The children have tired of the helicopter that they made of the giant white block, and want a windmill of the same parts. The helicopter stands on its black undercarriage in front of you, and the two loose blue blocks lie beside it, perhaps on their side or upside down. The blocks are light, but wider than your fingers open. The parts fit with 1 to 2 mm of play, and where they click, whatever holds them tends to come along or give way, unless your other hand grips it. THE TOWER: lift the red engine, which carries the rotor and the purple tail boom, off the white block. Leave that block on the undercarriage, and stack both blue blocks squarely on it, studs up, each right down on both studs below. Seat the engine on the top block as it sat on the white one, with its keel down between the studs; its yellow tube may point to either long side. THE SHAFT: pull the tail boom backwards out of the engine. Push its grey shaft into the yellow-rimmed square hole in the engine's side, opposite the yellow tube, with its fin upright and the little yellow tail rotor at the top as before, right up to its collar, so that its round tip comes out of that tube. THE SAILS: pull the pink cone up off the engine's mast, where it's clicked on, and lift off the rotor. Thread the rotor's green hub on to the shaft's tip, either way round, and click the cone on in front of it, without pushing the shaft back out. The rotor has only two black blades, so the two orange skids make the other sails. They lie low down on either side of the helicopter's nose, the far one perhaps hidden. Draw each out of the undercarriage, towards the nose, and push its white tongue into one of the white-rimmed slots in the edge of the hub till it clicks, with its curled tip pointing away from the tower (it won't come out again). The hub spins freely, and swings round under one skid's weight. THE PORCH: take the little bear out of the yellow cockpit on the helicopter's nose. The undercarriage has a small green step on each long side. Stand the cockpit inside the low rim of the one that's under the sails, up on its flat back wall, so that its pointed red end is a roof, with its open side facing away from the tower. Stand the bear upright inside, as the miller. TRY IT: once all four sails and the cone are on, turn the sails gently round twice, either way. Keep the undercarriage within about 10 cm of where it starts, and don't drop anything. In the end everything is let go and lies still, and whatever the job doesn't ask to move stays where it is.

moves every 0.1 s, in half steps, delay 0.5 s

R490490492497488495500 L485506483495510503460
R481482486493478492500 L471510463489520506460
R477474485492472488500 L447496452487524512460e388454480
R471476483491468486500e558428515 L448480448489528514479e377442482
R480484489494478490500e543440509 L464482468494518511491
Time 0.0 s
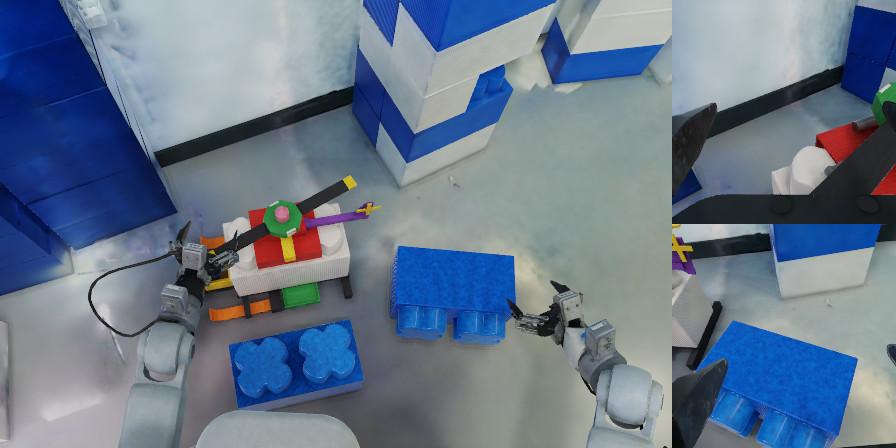C567 R610797341471556577593498537102e607762196 L446800378518524595598502481101e418793216

R479488491496480491500 L471470473496516511500
R469488491494476489500 L475456466495522513500
R472484496496478489500 L465450474499518514500
R467484501498478489500 L474448478499518514500e423440504
R462488504497476487500e532450531 L478440477499520516500e418430511
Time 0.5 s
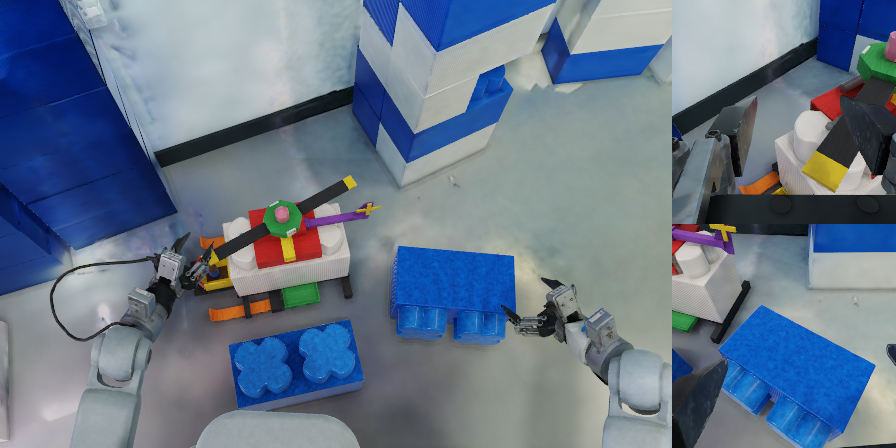C567 R603791338459563566582493557101e616752200 L437799368534535588592507462053e400784214

R458488505496476489500e533446536 L476434480500518518500
R451492510498476489500 L481434486501518516500
R444496514498474489500 L484428490502520517500
R443492518500474490500 L485432495504518517500e440426522
R442496524500476492500 L489442502504518517500e441422526
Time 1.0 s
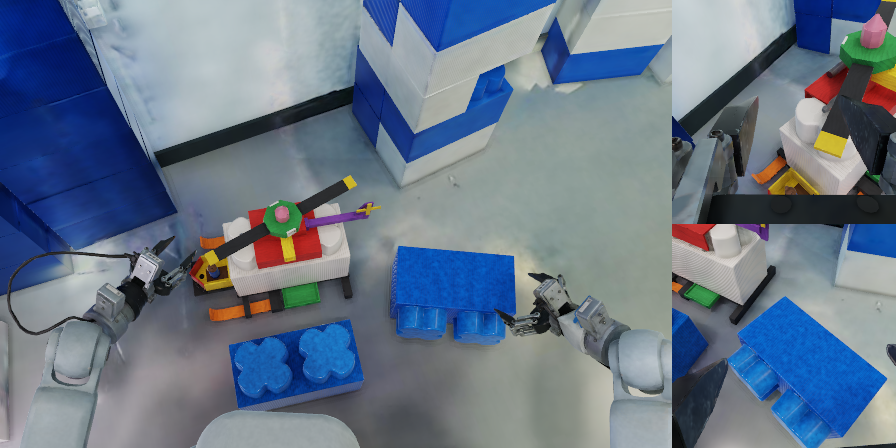C567 R596788337454569555568488572101e623742206 L432788361545542579582515445053e383772214

R437502527500478492500 L493450505504518517500
R438504530502478492500 L490450508502518517500
R438508530501480494500 L495462515503518515500e460432543
R442514530499484494500 L498472526503518515500
R443518529497484495500 L501488525501518515500
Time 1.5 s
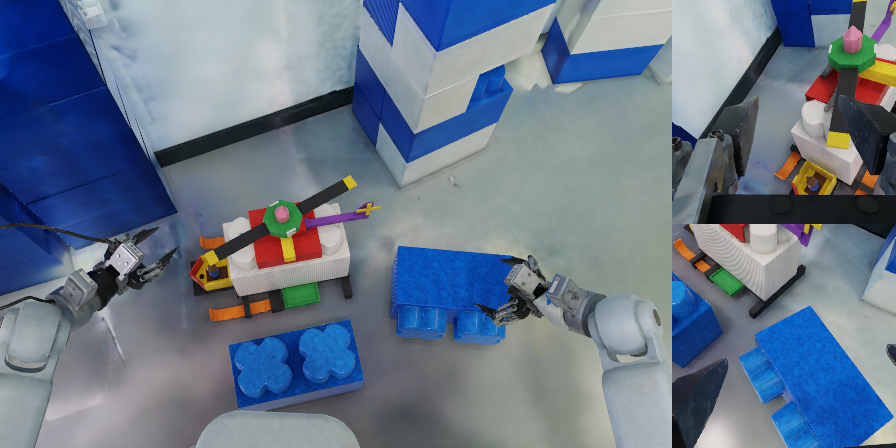C567 R582786342449574544550484585101e630725219 L429772358551548571569527432053e368755220

R464518517498488498500 L501494516500512510500
R465516521500490498500 L506512522498512508500
R450514530500490500500 L514524528496516509500
R437512536500488500500 L511532535496516511500
R460512524500492500500 L505524526496510509500
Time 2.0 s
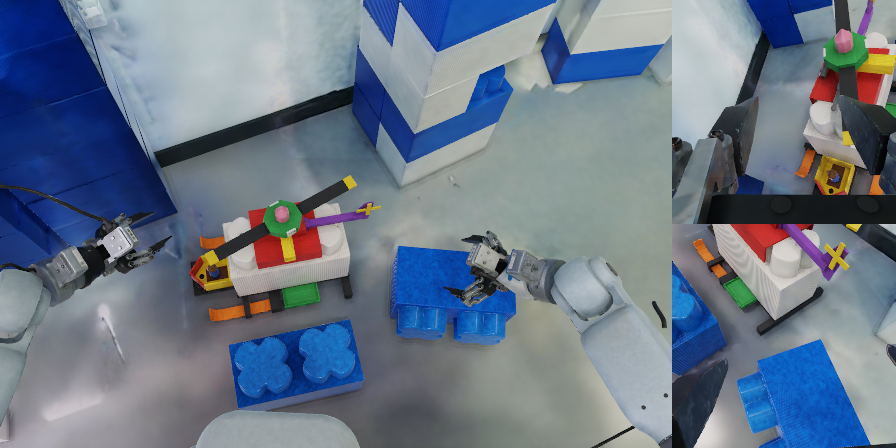C567 R564786351445575536533480592101e632699243 L429763362556554563551538423053e358735232

R460514524500494502500 L503540523492510509500e509336572
R448516532499494504500 L516552528492514507500
R437516536499490504500 L511570533489514512500
R460512524500494502500 L506556520490508508500
R460514526499496504500 L511544523492506507500
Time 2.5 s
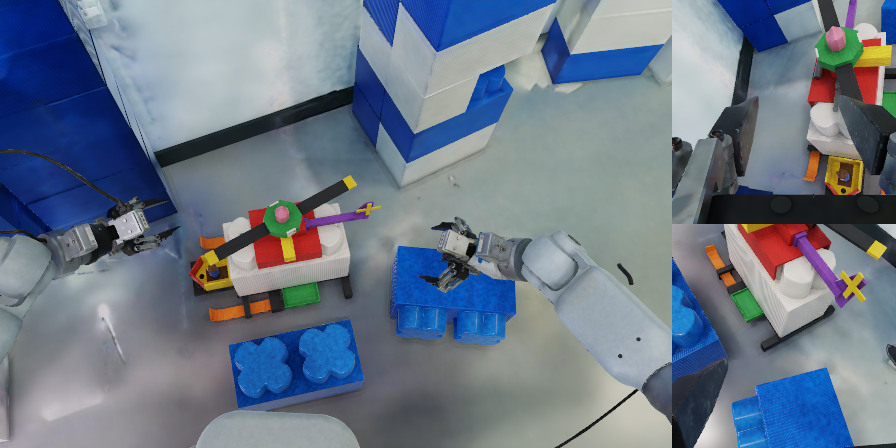C567 R554789357442575532526480594101e627689260 L432767368559559555539539417053e355714245

R447516529499494506500 L523550525491508504500
R437518534499492506500 L528558531491510504500
R460512524 L516544522493506503500
R460514524499498504500 L518542520491506504500
R447516529499498506500 L532546523489506504500
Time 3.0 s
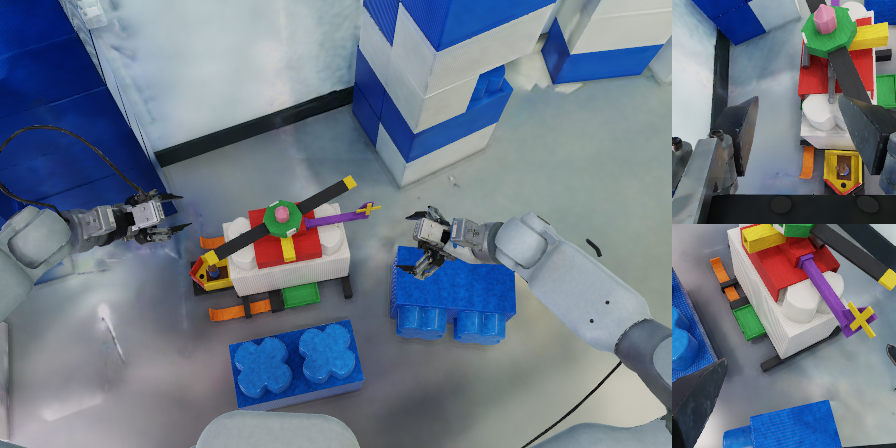C567 R542792364438573528522481596101e620688274 L437778374561565545528535411053e362688265

R434518533497496505500 L539552527489508506500
R456512523 L523538517491506504500
R457512521497498503500 L529528517489504504500
R445514525495500505500 L543528518485502505500
R431518526495500505500 L557532519485504505500
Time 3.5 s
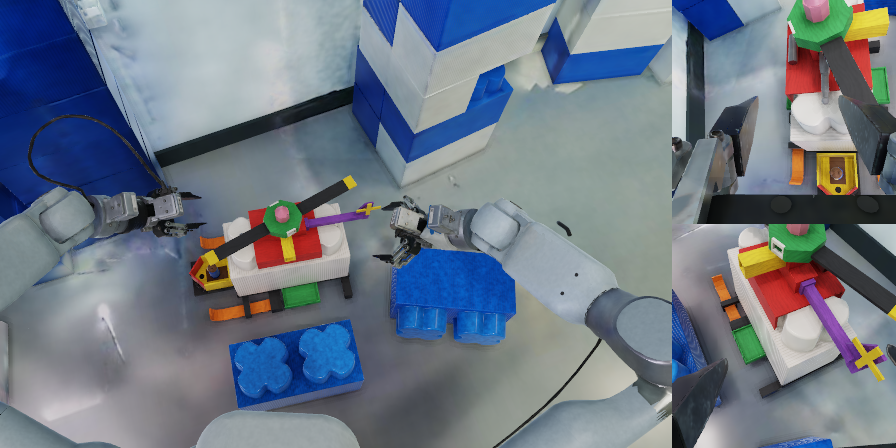C567 R526796372433570524518484597101e612691287 L445791380562571534520527406053e372684284

R455512519 L536520514491502504500
R455512517493502503500 L537508510489500506500
R446512521491502502500 L550496507485498505500
R439512519491500502500 L560492507487500505500
R453512517494502501500 L544494505489500506500
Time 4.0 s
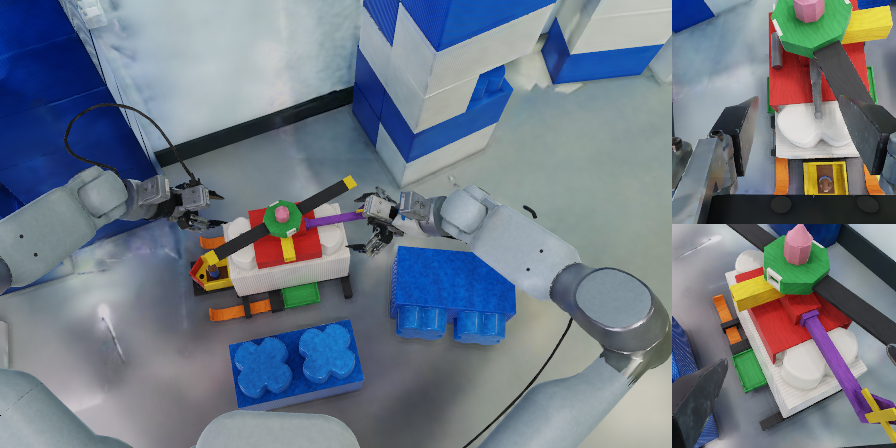C567 R513799378431569521518488598101e604695298 L455799384560576523516517403053e384685298

R464510515494504499500 L534490503491498504500
R467506509494504499500 L528484504493498503500
R472502508 L522484501
R480504508498502500500 L520484502498498502500
R484504507496502499500 L516488499
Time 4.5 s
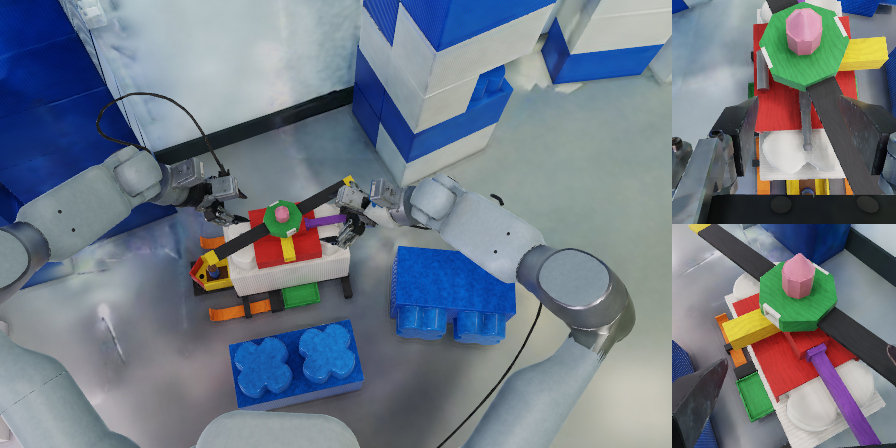C567 R501801381430569518519494598101e596698305 L465799384556581515516507401053e392684306

R485502505 L519488498498500502500
R485502505498502500500 L515490499498500502500
R485504503496502499500 L516488499498500502500
R485504503 L514488503498498502500
R491500502 L510492502
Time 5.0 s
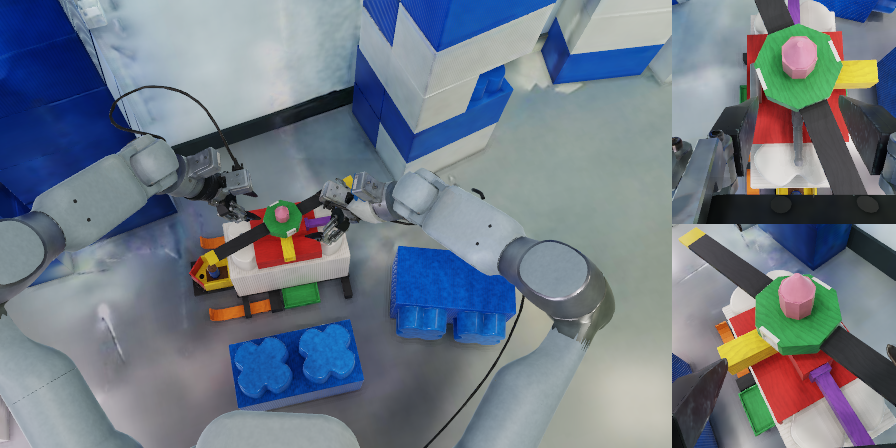C567 R495803383431571517522498598101e591699308 L470796384554583512518502402053e397682308

L503494503
hold
hold
hold
hold
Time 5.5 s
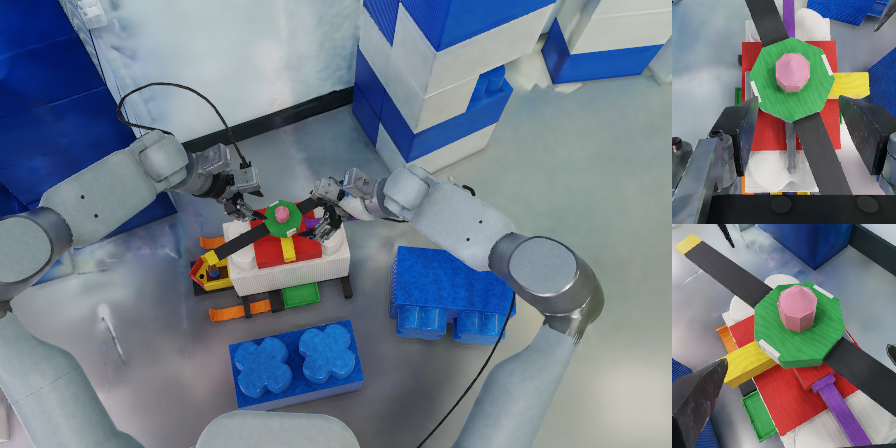C567 R492803384432571516522499597101e588700310 L472795384553584511519501402053e399681309

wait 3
R485516503 L514518503
R470532506 L523536505
R462540504500500502500 L528548502
R468534507 L524544503
R476526507 L520534504
R478518506 L516526503
R483516504 L512522503
R487514505 L510518502
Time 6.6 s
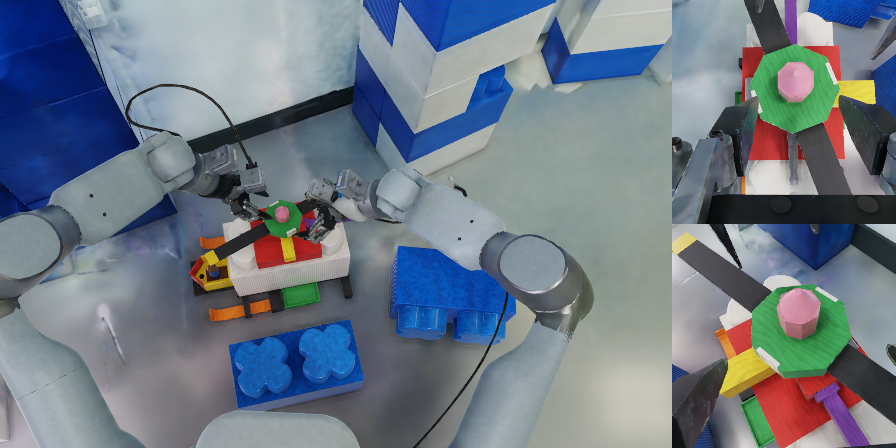C567 R487809385431571516523500597101e584704312 L476801385553584511519501402053e402684312

R489512506 L510516502
R491508504 L508512502
R489508504 L508514502
R489508504 L508514502
R489508502 L508514502
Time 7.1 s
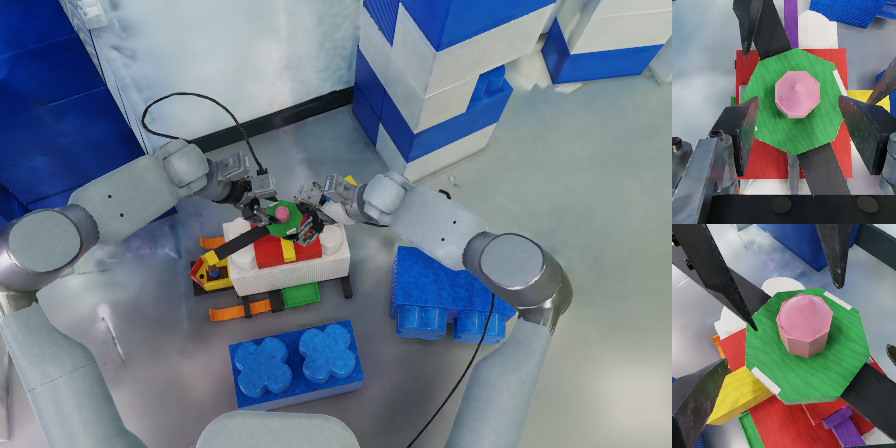C567 R483813386431571516523500597101e580708314 L479806386553584511519501402053e405688314

R493504503500500500468 L504508501498500498465
R496500501500500500468 L502504500498500498465
R498500502500500500476 L500502500500500500475
R500500500500500500489 L500502500500500500489
R500500500500500500489 L500502498500500500489
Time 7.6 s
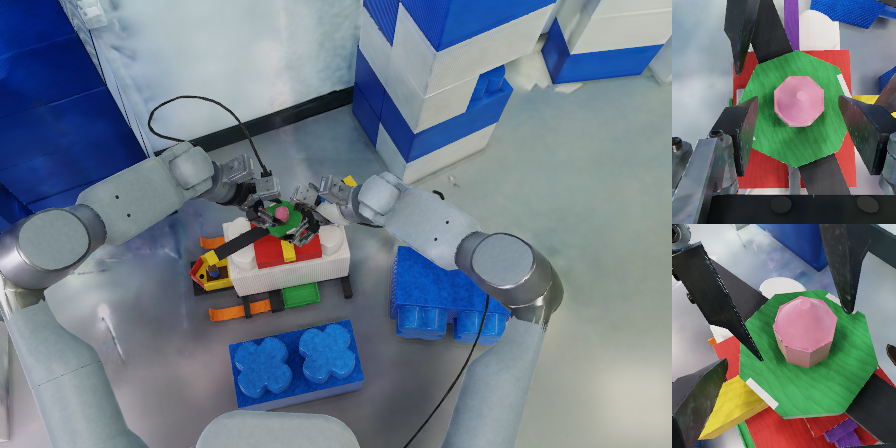C567 R481816386431571516523500597098e578710315 L481809386553584510519500402048e406690316

R498500500500500500489 L500502498500500500489
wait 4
L500492498
L500482498
L500464500
L502448500
R503502503 L505436503
R503500503 L503442503
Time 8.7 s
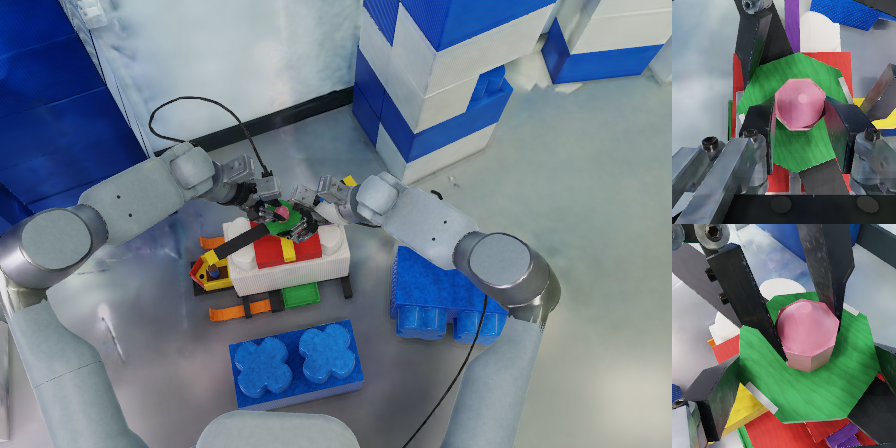C567 R480816387431571516523500597082e578710316 L482809386554584510519500402029e406689316

R503500503 L502466502
L502484502
hold
hold
hold
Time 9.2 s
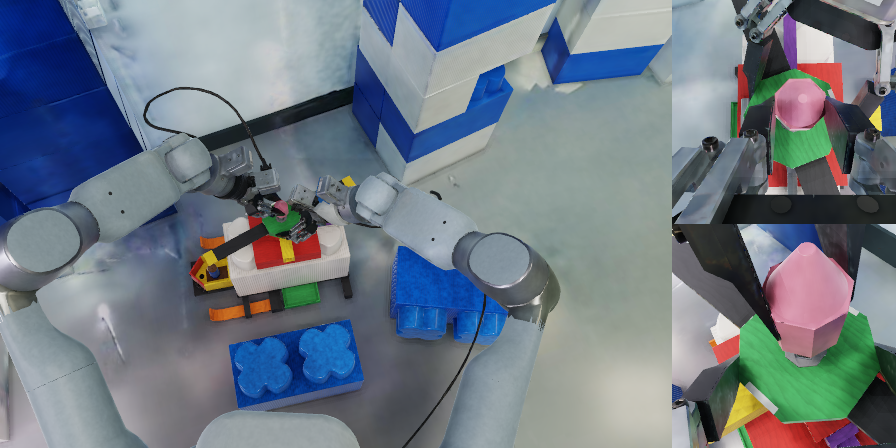C567 R480816386431571516523500597082e578710316 L481799386553584510519500402029e405685314

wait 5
L470498496507496504490
L441498489515494507490
L446502484511494506490
L452504477509496506490
L442504477514494509490
L427504476516490510490
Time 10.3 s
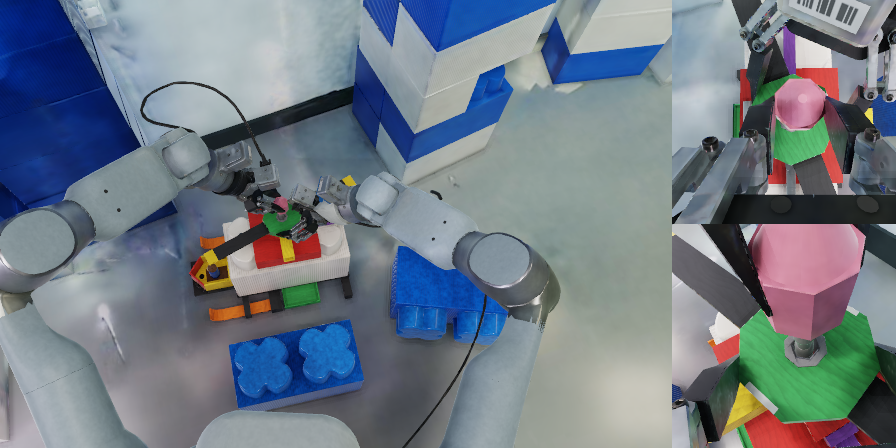C567 R480816387431571516523500597082e578710316 L478796386552584515521504402029e401682310

L460506477507496506490
L460508475507496504490
L446508476513492505490
L431514467513488507490
L462510475505494503490
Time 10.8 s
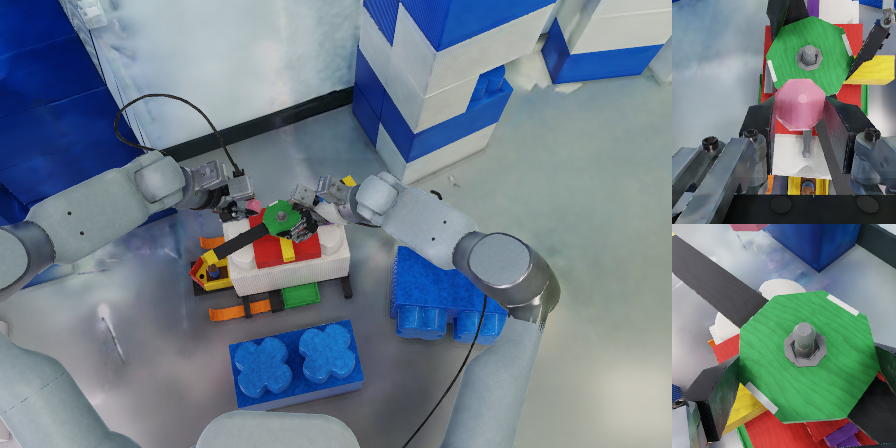C567 R480816387431571516523500597082e578710316 L463797383545585528527517405029e390678301

L465512474506496501490e464512468
L448514474509492504490
L434524463509488504490
L465514474506494501490
L467516472504492501490
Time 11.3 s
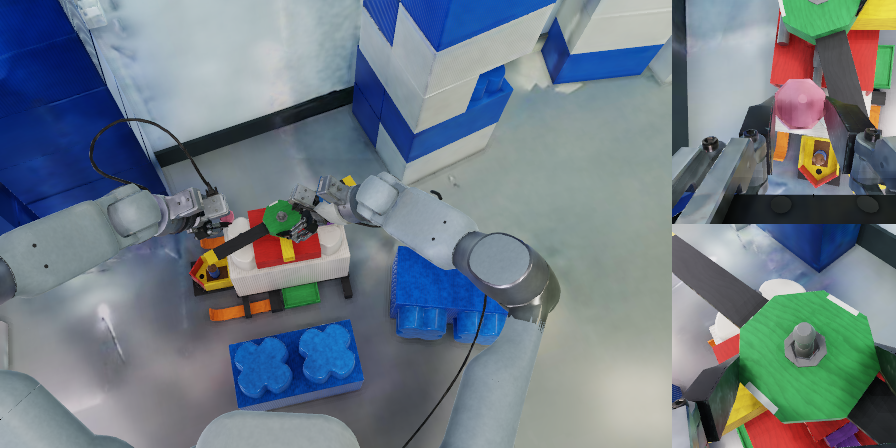C567 R480816387431571516523500597082e578710316 L451798378540584537532526409029e381677292

L455518472506490501490
L439530460506488499490
L463520474504492499490e470526461
L467522472502492498490
L459524473504490499490
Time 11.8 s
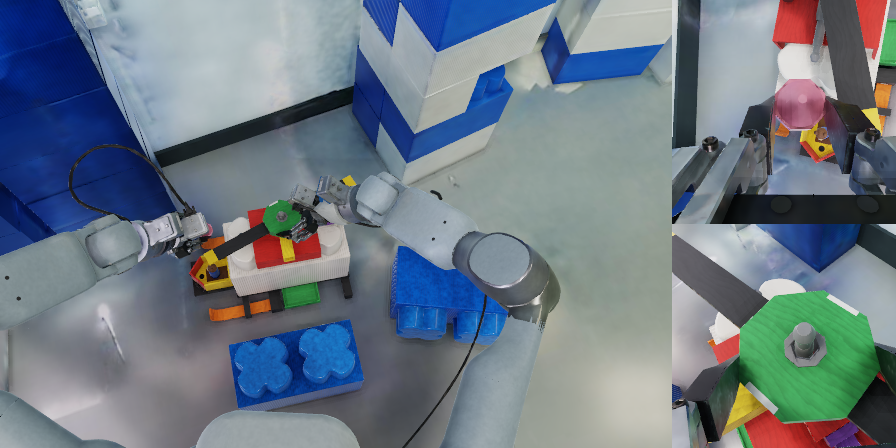C567 R480816387431571516523500597082e578710316 L440801373535581547538533414029e372681282

L445536461502486498490
L467522474502492498490
R500490500 L469524475500492498490
R500480500 L459528473503488497490
R498470500 L447542462501484496490
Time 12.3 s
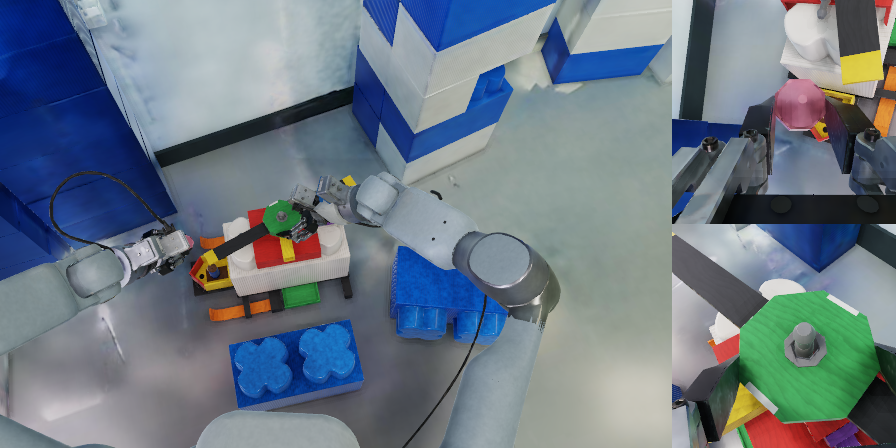C567 R480816387431571516523500597082e578710316 L427807366531579553546537419029e364687272

R494476499 L469526475500492498490
R494468499 L472526480500492498490e486534460
R497456497 L462532475501486496490e482546449
R497442497 L449550462497482493490
R495460497 L465528480499490496490
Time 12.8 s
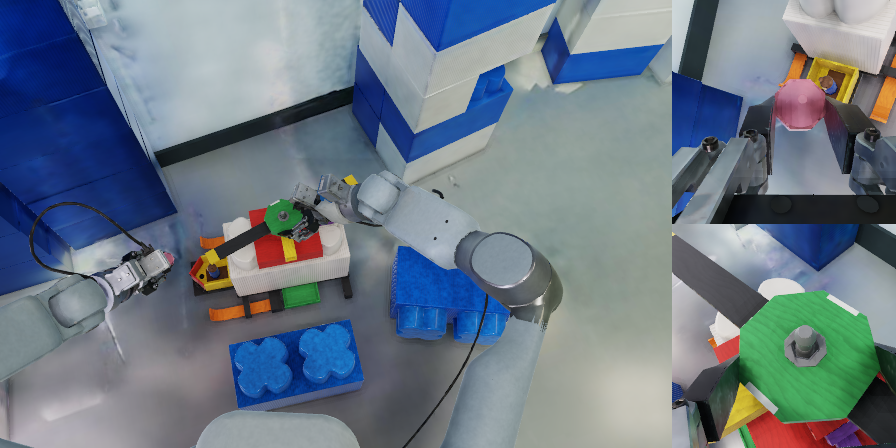C567 R481814387432571516523500597082e579709315 L416815358526577558555537425029e358695261

R506464491504502501490 L465530484498490498490
R520462484506504501490 L457538481497486495490
R525452479506504501490 L448554468495482493490
R510470482 L463534482498488498490
R520474476504502501490 L465536484497488497490
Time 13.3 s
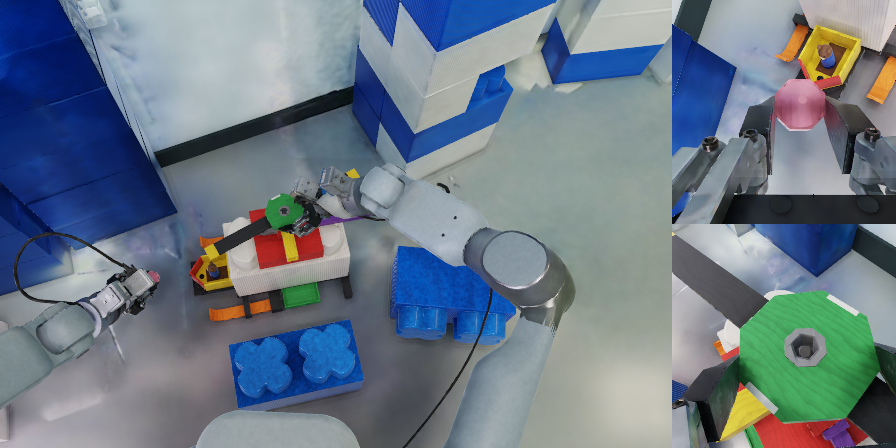C567 R482805387432571516523500597082e582703313 L408823352524577559564534431029e355703251

R541474470508506500490 L459542483495484493490
R555470465510506500490 L448556476494480490490
R525480471 L465536484497488495490
R525482471504502501490 L466538488495486495490
R541480470506506499490 L459544491495482493490
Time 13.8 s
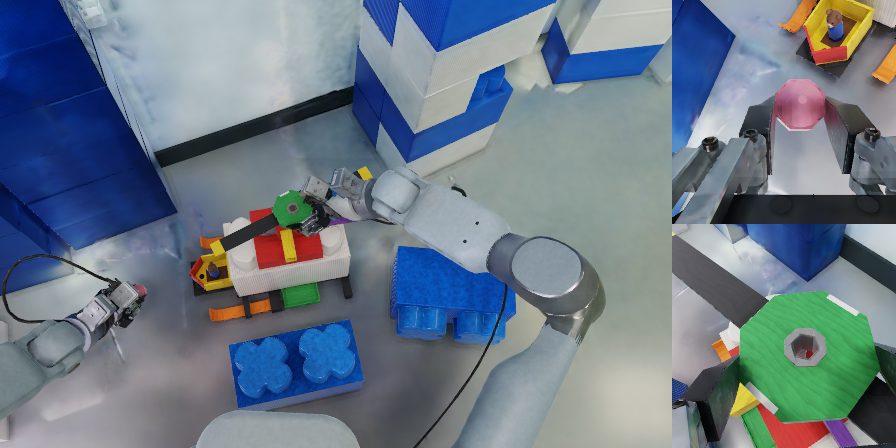C567 R488798383432570522527496596082e591698308 L399831348520577560573529438029e354707248

R559478466508508500490 L448556487494478490490
R531484472506504499490e541498462 L464532494497488495490
R529486471504504499490 L464534496497486497490
R540484468506506501490 L458546495495482493490
R557484463508508500490 L450560487494478490490
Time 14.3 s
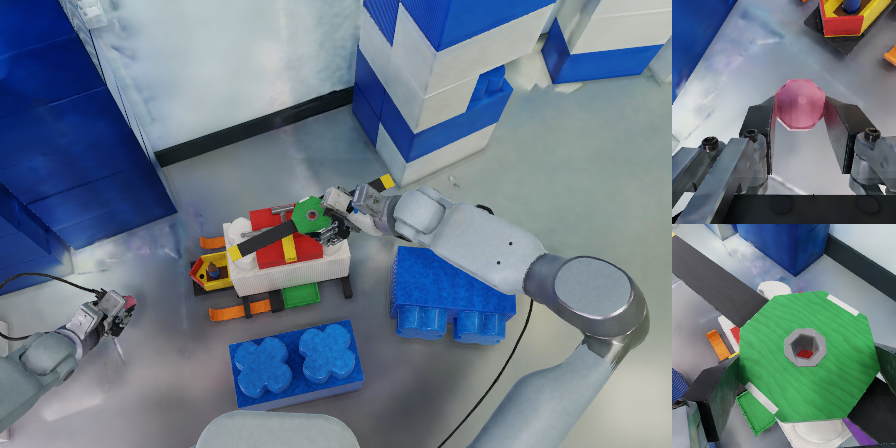C567 R503793377435569532534488593082e604694297 L389844343517579559584519450030e354718240

R531490472 L462538494497486497490
R528492473502502500490 L467536493497486497490
R545494471504506499490 L461546492497482493490
R561496464506510499490 L453562482494476490490
R529494471 L468540489495486495490
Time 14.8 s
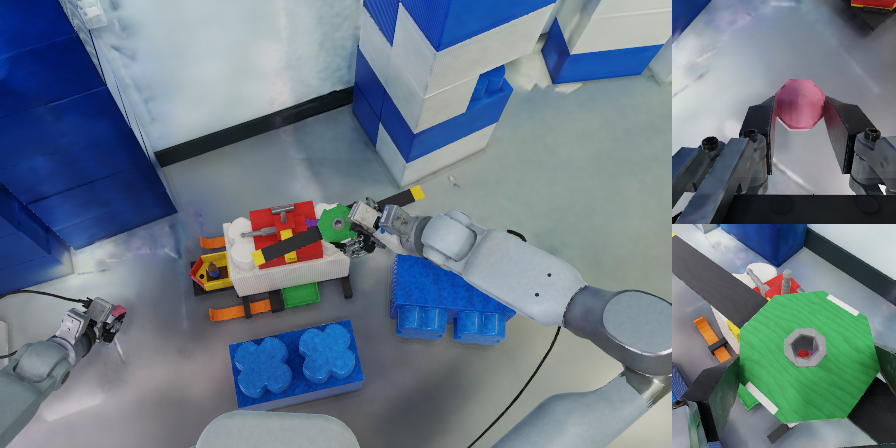C567 R516791371439568540539483590082e615693285 L381854341514580558591512461030e356730234

R528498473504504501490 L470536485497486497490
R545500471504506499490 L468546479497482497490
R559506464504508499490 L464562468495478495490
R530500476 L474538480497486497490
R528504475502504500490 L480536481498490500490
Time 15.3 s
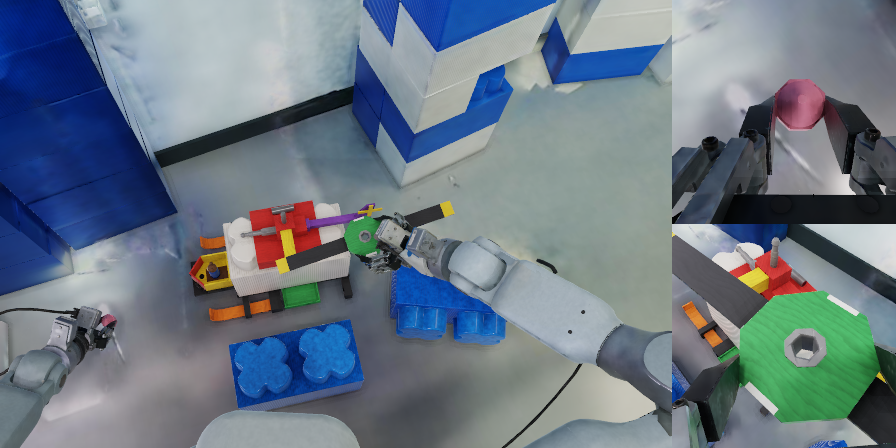C567 R528791364442567546544479587082e624695270 L373865338510582557597506475030e360741230

R543506470504506501490 L480544479498490498490
R557514461502510500490 L481560467497486497490
R530508474 L482538478496492499490
R525508477502504502490 L490530488498496502490
R539512470504506501490 L491534494
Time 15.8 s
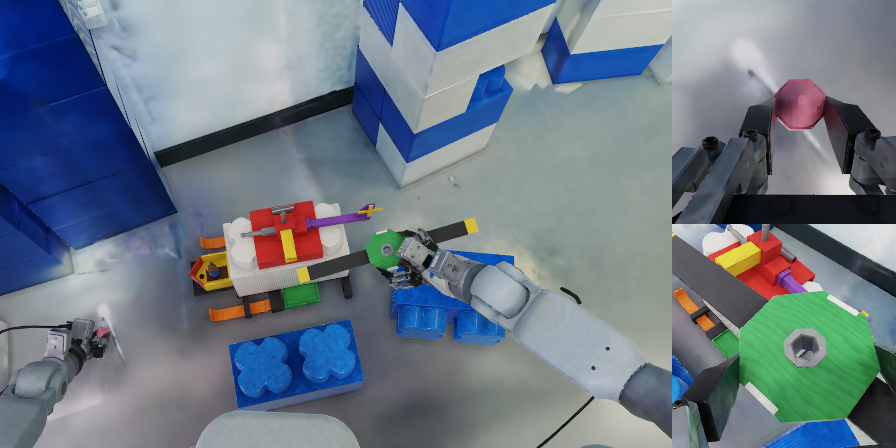C567 R539792359445566551548475584082e629698257 L367874334506582556599502487030e363748228

R553522462502510502490 L496546489500496500490
R526510475 L494530490
R525512477502504502490 L493518496
R537518471503506503490 L494516501
R549528463501510504490 L498522498
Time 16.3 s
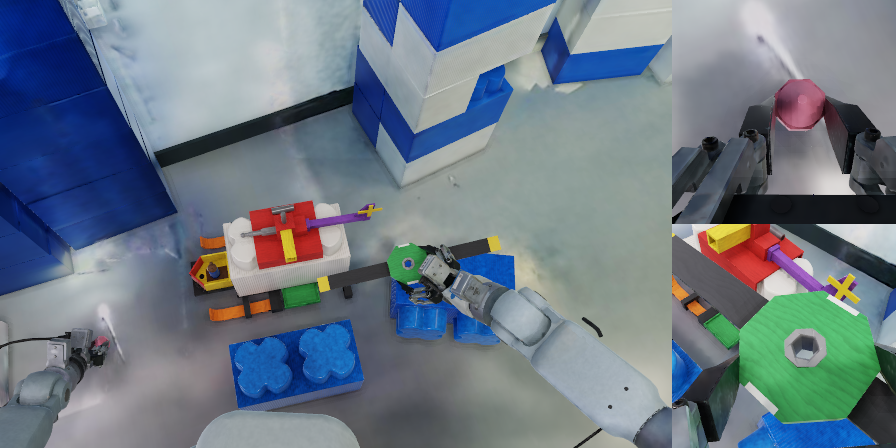C567 R552796351449566556554473580082e633705242 L365885329503583555600501493030e366755227

R528516475500506502490 L499516496
R527518477500506502490 L498506498
R537524471501506504490
R547534461501510506490
R532520476502508502490
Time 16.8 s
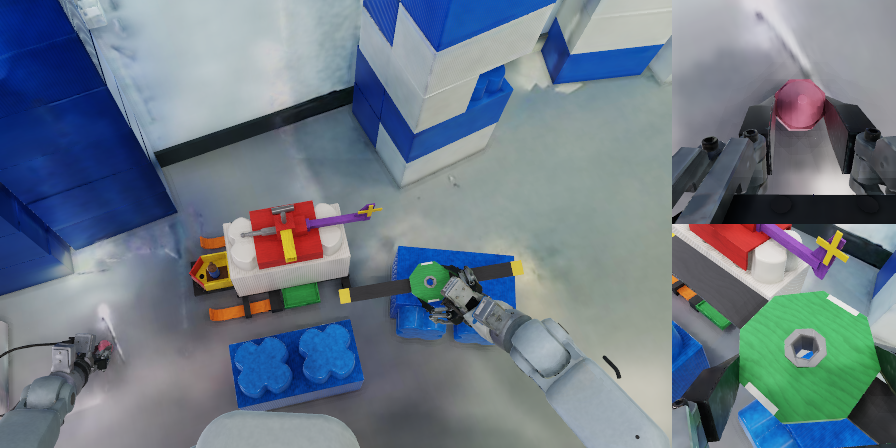C567 R563803342452565560560474576082e633716223 L365892328503583555600500495030e369759227

R527522477499506504490
R533526472501506506490
R547542461499510506490
R528528473499506504490
R524528473499504504490
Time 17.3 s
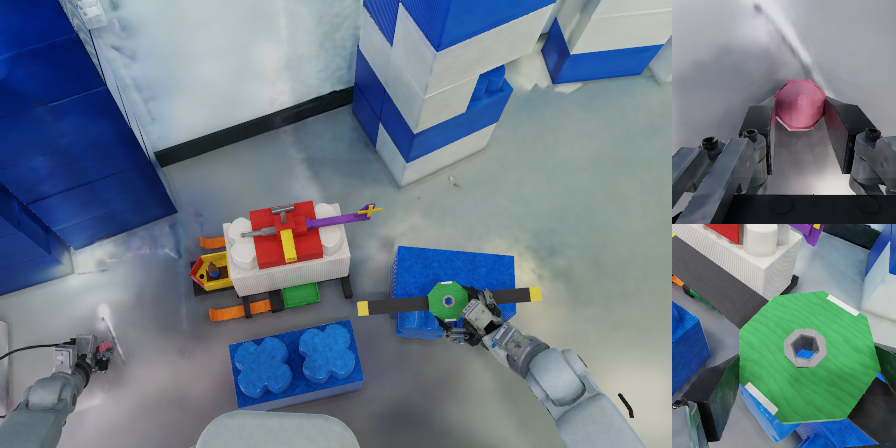C567 R572809335455564563565476572082e630721210 L365892328503583555600500495030e369760228

R529534469499506506490
R542550458496510507490
R524530473499506504490
R522532474499504504490
R525538471499504506490
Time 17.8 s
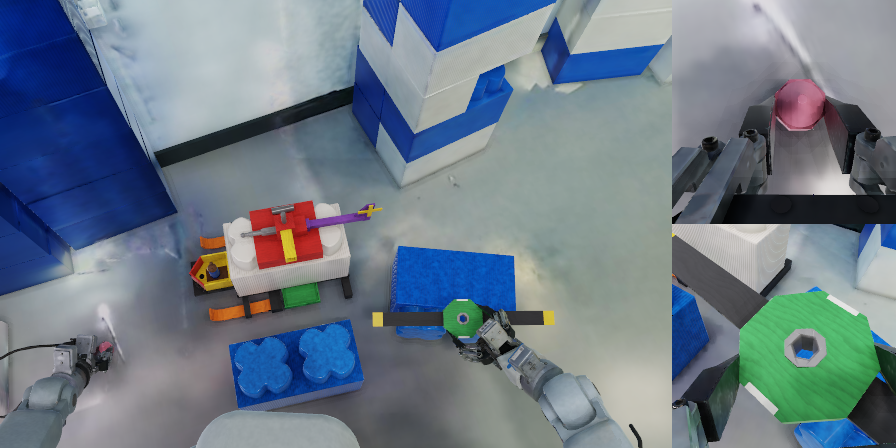C567 R580816329455561565569478568082e627724202 L365892328503583555600500495030e369760228

R537554461496508507490
R524532476499504506490e494514490
R521536480499504504490e495518495
R523542480499504506490
R528558467496504507490
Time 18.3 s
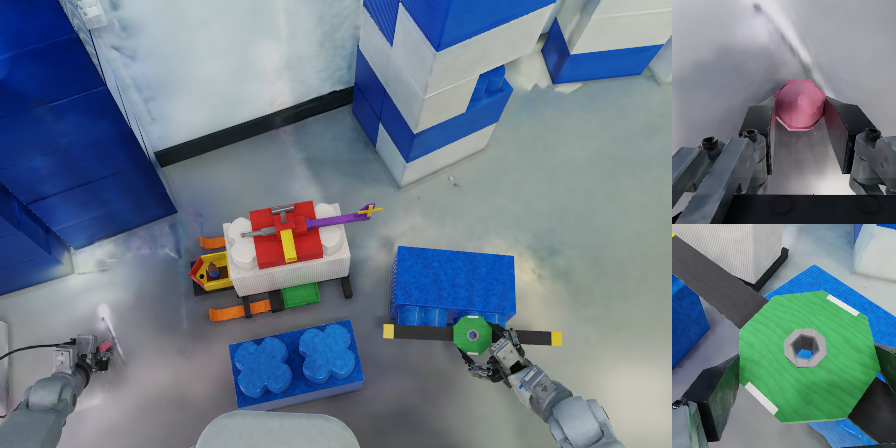C567 R587826320456560567574483565082e625725199 L365892328503583555600500495030e369760228

R519534480
R516538483497502503490
R516546485
R522564476495502503490
R515538487
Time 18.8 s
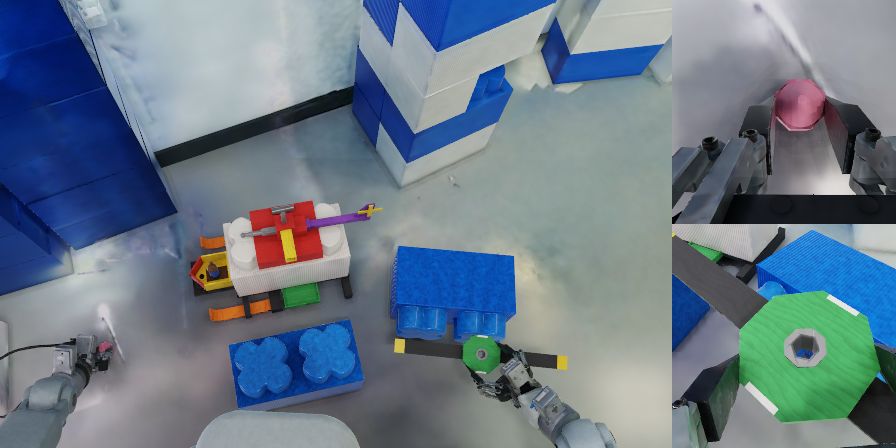C567 R594838312455559567577488562082e624729198 L365892328503583555600500495030e369760228

R512538492498500502490e488538499
R510552492497498503490e483552502
R513568486493500503490
R513538499
R508538502496498499490
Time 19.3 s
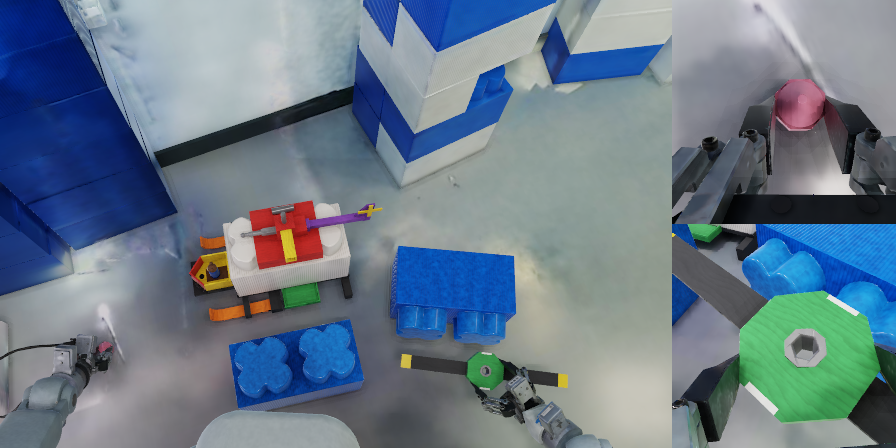C567 R598851306454561565578493562082e623737200 L365892328503583555600500495030e369760228

R504556501492494498490
R507572497490494498490
R507540506
R507540508497498497490
R503554507495496497490
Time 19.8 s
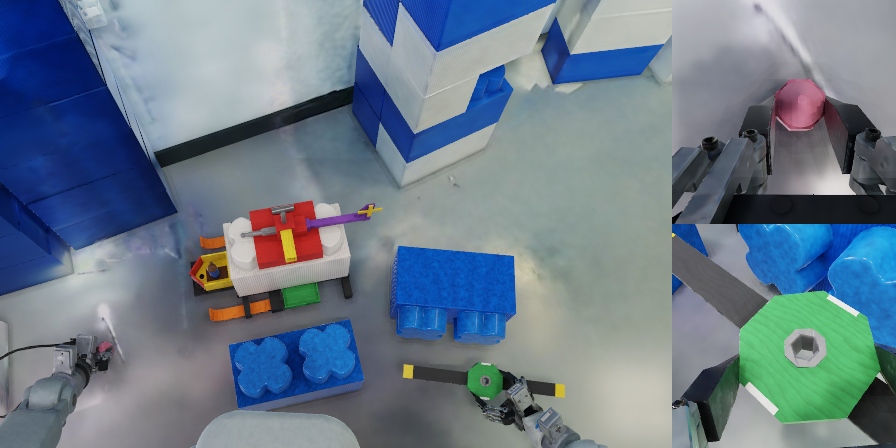C567 R600863303453563562578496563082e620746201 L365892328503583555600500495030e369760228

R501560506492498498490
R504534509
R504526509498498498490
R503528507
R501528506
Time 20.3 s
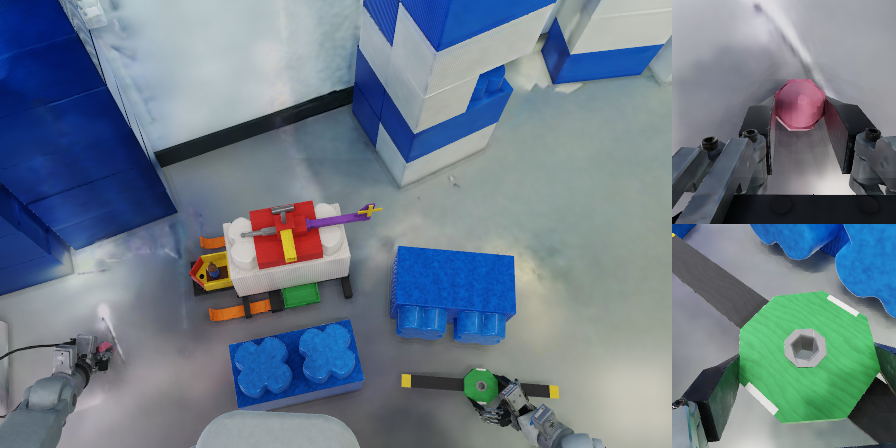C567 R600878302452568555575499567082e617756206 L365892328503583555600500495030e369760228

R503522507
R503516507
R503508507
R503508507
R503510507
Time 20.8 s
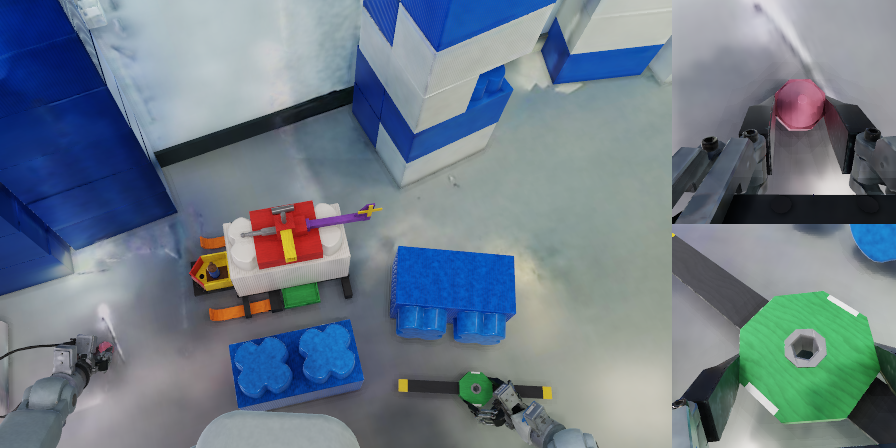C567 R600887302452570552574500568082e613763210 L365892328503583555600500495030e369760228

R501510506
R501510504
R501506504
R503502505
hold
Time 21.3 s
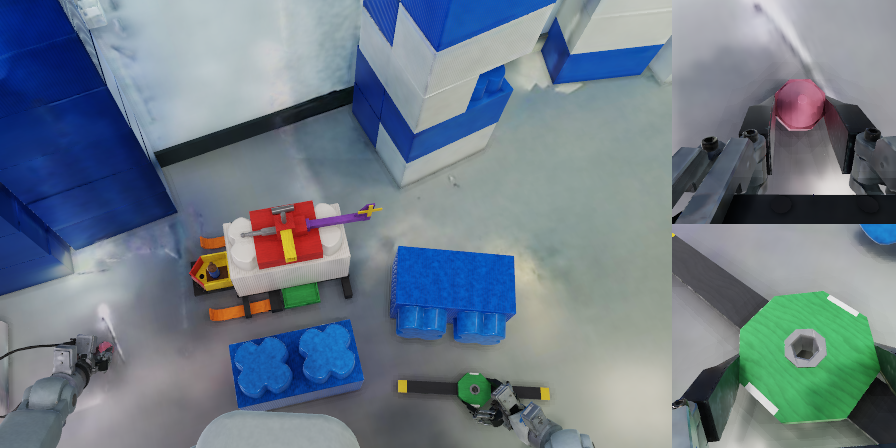C567 R600892302452570552574500567082e611767213 L365892328503583555600500495030e369760228

hold
hold
hold
R500502500498500500520 L500500500500500500523
R500502500498500500520 L500500500500500500523
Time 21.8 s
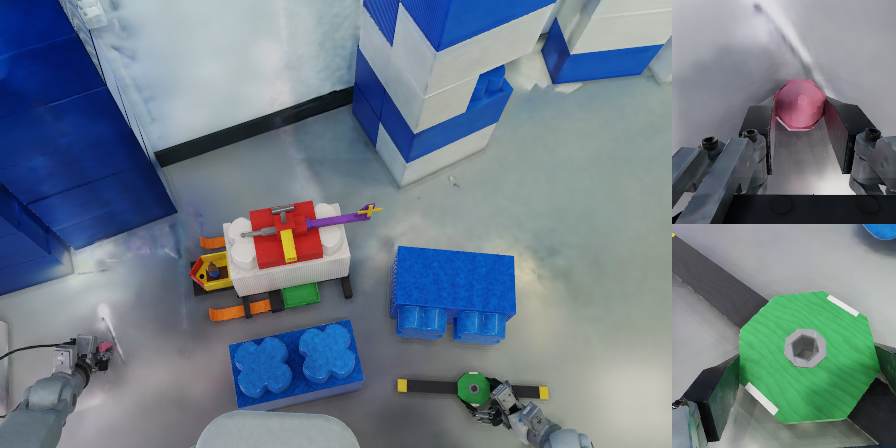C567 R600893303452570553574500568082e610769214 L365892328503583555600500495030e369760228

R500498502500500500516 L500500500500500500519
R502496502500500500505 L500500500500500500506
R502498502
hold
hold
R513480486 L499476485
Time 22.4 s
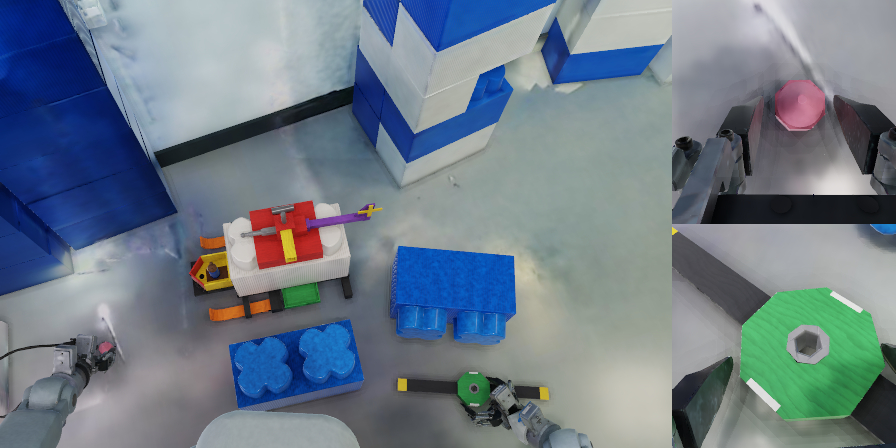C567 R600893303452570552574500568100e610767213 L365892328503583555600500495051e368759227

R526460473 L498452471
R538450457 L509424467502508500500
R535446452 L523408468502514500500
R519468469 L533414481503520503518
R503490486 L540426494505522503518
R495500497 L542436497505522503513
L541436501505524505500
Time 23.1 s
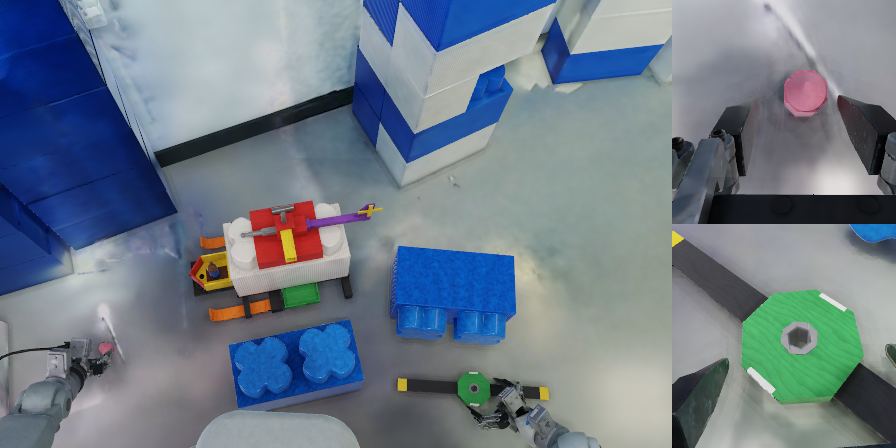C567 R605886299452570553574500567100e613763211 L364884324502583555600501493051e365751225

L542436503505526505500e482424529
L542442503505524503500e487430534
L542444505505526505500
L546442506505528507500
L540450506505524505500
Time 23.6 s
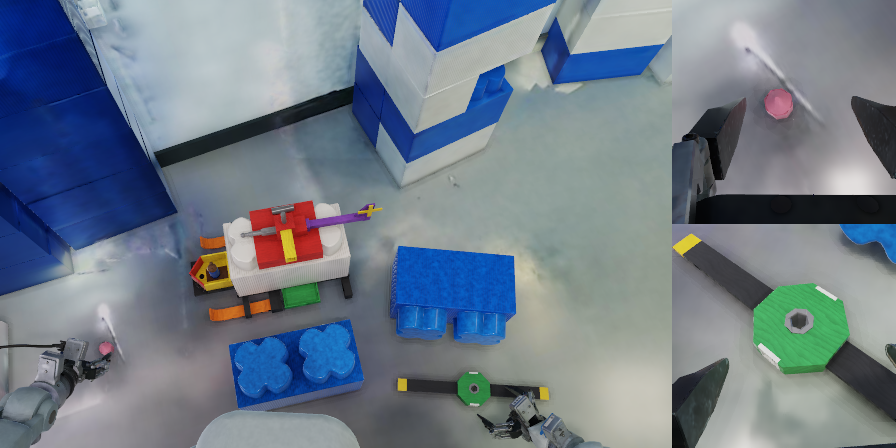C567 R607882295452570552574500568100e616757208 L370864322509581558597507475069e357729226

L537448508507522506500
L542444513509528508500
Re493506494 L538454514505522503500
Re493508494 L538454514505522505500
L544450516506528511500
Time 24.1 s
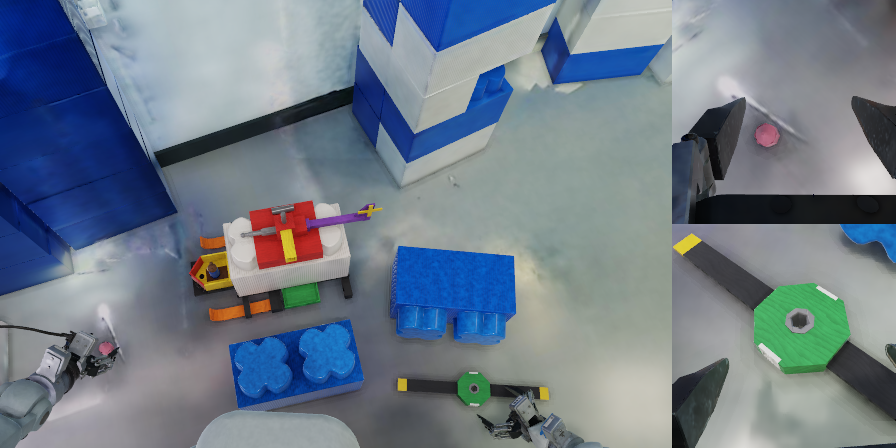C567 R607882295452570552574500568100e616758207 L380849324519579559587515452069e355716228

L536460514505520507500
L539460517505522505500
L544458516506530511500
L554450524507536514500
L558452525505536513500
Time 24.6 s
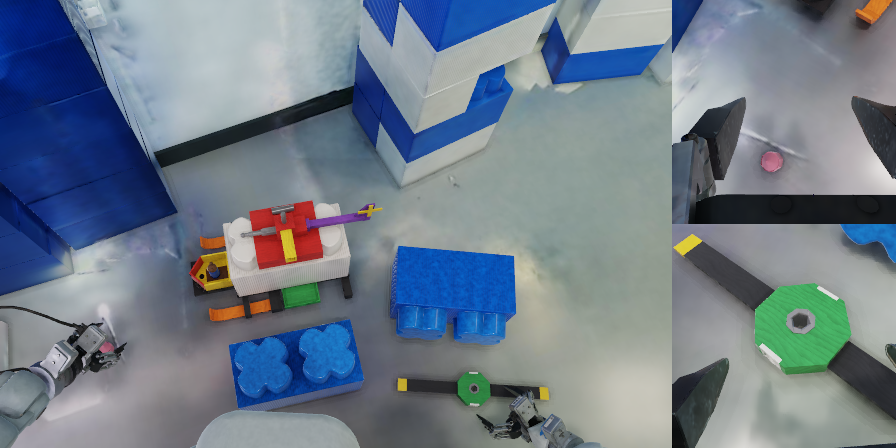C567 R607882295452570552574501567100e615758207 L388839327525578557573523436069e356716221

L558454527505536515500
L555456528505536515500
L557460529503534515500
L554460532502534517500
L556460533502536517500
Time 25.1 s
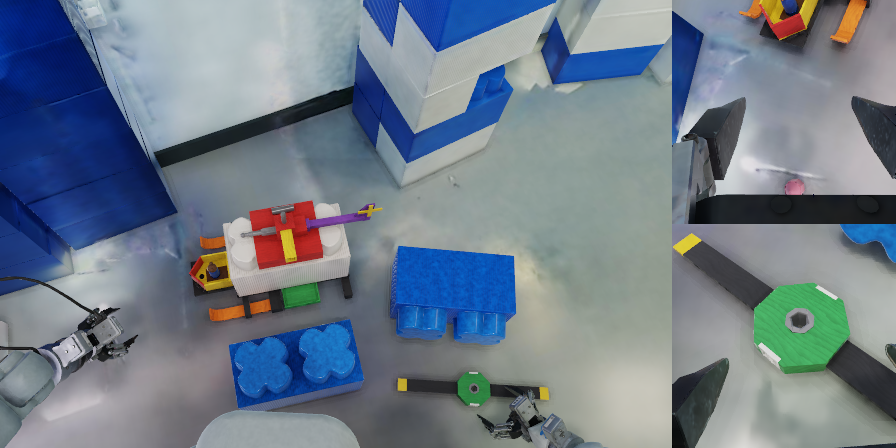C567 R607882295452570552574500568100e615758207 L399829331532579553551533420069e355715222

L554462534502534517500
L554466534502534517500
L554466534502534519500
L554466536500534520500
L556466537500534518500
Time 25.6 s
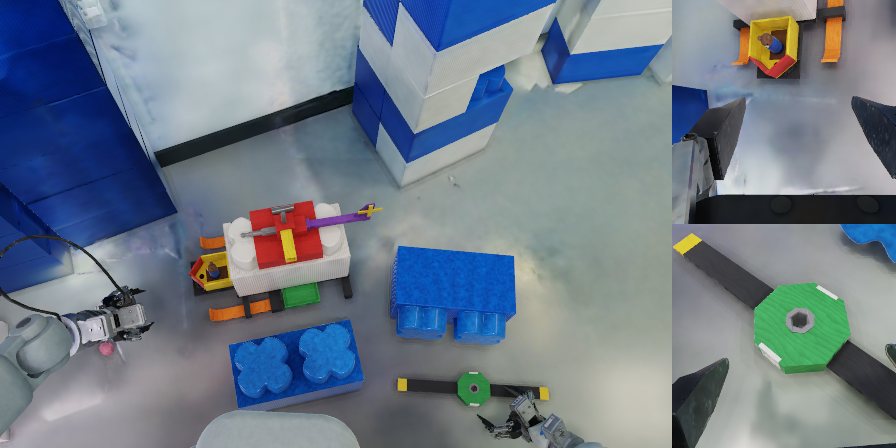C567 R607882295452570552574500568100e615758207 L412820338535583543518540410069e354714233

L553466540502534519500
L549470539502532521500
L552470542502532521500
L552470542500532520500
L552472542502532521500
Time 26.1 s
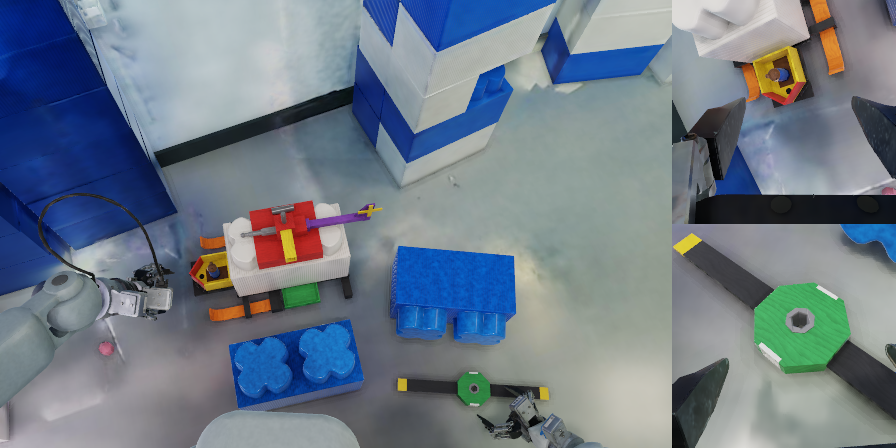C567 R607882295452570552574500568100e615758207 L425812346532589533483539410069e355710253

L554472544504532521500
L557476541501532523500e562452593
Re493506494 L556476543501532523500e569452589
Re493508494 L555482540504532521500
L555488540504530521500
